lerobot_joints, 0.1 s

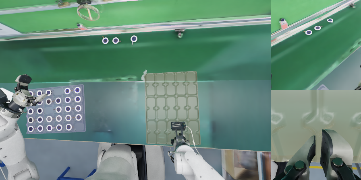R joints -100 36 67 -142 35 32 27, 235 -330 22, 15 0 -99, 3 -100 1, 5. L joints 82 -45 -103 -102 22 -35 -38, 519 311 301, 76 -64 -11, -64 -77 0, 126. Camera 453 -205 835, 6 15 -99, 0 -99 -15
{"right_j1.pos": -99.5, "right_j2.pos": 35.6, "right_j3.pos": 67.1, "right_j4.pos": -141.5, "right_j5.pos": 35.3, "right_j6.pos": 32.3, "right_j7.pos": 26.6, "right_grip.pos": 4, "left_j1.pos": 82.0, "left_j2.pos": -45.1, "left_j3.pos": -102.7, "left_j4.pos": -102.4, "left_j5.pos": 22.0, "left_j6.pos": -35.0, "left_j7.pos": -38.4, "left_grip.pos": 100}

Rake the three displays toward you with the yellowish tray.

{"right_j1.pos": -98.6, "right_j2.pos": 36.6, "right_j3.pos": 71.1, "right_j4.pos": -139.8, "right_j5.pos": 38.0, "right_j6.pos": 31.7, "right_j7.pos": 31.7, "right_grip.pos": 0, "left_j1.pos": 82.0, "left_j2.pos": -45.1, "left_j3.pos": -102.7, "left_j4.pos": -102.4, "left_j5.pos": 22.0, "left_j6.pos": -35.0, "left_j7.pos": -38.4, "left_grip.pos": 100}
